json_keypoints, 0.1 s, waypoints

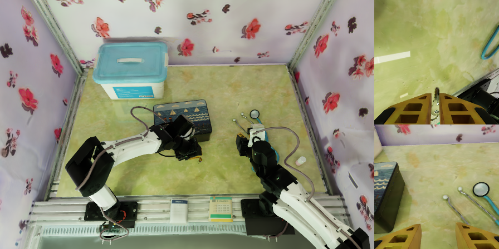R 256 -227 149, 92 11 -38, 11 -99 -4, 30. L 197 -41 87, -4 -62 -78, 9 -78 62, 6. Camera -152 11 960, 49 -1 -87, -2 -100 0
{"right": {"points": [146.1, -240.7, 194.1, 253.7, -202.1, 149.8, 259.1, -252.2, 148.0]}, "left": {"points": [201.6, 33.5, 181.3, 198.0, -50.9, 95.2, 195.8, -30.9, 79.5]}}

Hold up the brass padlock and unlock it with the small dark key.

{"right": {"points": [126.3, -216.5, 214.6, 235.2, -183.9, 169.9, 238.4, -229.6, 167.9]}, "left": {"points": [207.4, 39.0, 194.5, 215.3, -64.3, 133.1, 212.3, -52.9, 116.9]}}
